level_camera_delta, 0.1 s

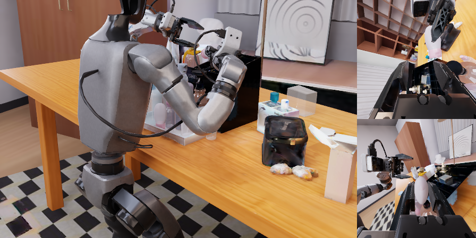R 101 249 1263, -25 -10 96, 90 35 27, 26. L 59 219 1324, 91 23 -34, -35 87 -35, 50. Camera 530, 0 35 94, 100 -1 0

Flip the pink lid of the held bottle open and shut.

R495511489490494492487 L498496521495492500501
